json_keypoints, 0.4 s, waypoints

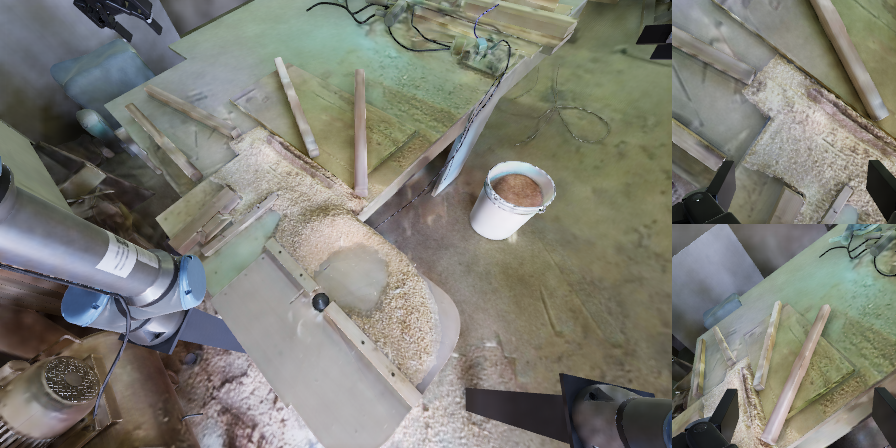R 488 -379 461, 61 72 -34, 53 -69 -50, 87. L 558 572 444, 32 -10 -94, 6 -99 13, 87. Camera -21 -56 716, 47 21 -86, 22 -97 -11
{"right": {"points": [414.6, -465.3, 501.9, 459.2, -342.5, 488.0, 516.1, -416.0, 434.4]}, "left": {"points": [519.0, 584.7, 557.0, 561.0, 519.1, 451.1, 554.2, 625.3, 437.0]}}

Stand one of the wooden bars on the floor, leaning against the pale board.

{"right": {"points": [414.6, -465.5, 501.8, 459.2, -342.7, 488.0, 516.2, -416.2, 434.5]}, "left": {"points": [697.2, 471.7, 478.4, 728.2, 407.5, 367.9, 715.3, 513.3, 355.0]}}
